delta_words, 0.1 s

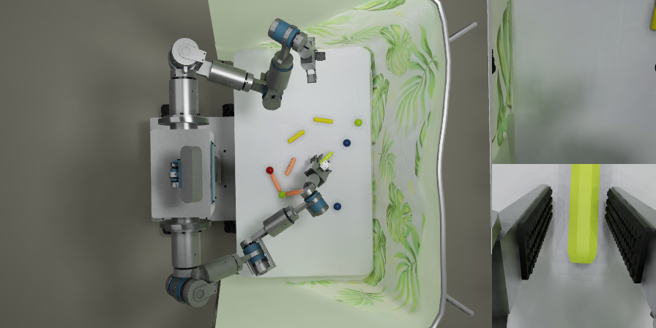R 386 1967 18, 34 88 33, 70 0 -72, 34. L 289 1658 363, 28 96 2, 4 2 -100, 92. Camera 1991, 2 100 0, 100 -2 0

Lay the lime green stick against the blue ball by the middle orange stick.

R right 1 down 5 near 1 tipaway 0 close 1 L right 0 tipaway 0
